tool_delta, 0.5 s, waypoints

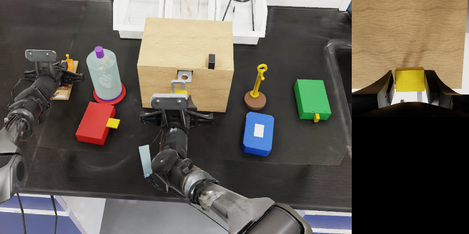R 7 677 517, 6 23 97, -100 1 6, 39. L -341 767 714, 6 40 92, -100 0 7, 0. Camera 816, 0 82 57, 100 0 0

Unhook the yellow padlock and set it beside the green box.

R498395472506496484461 L500500500500500500500
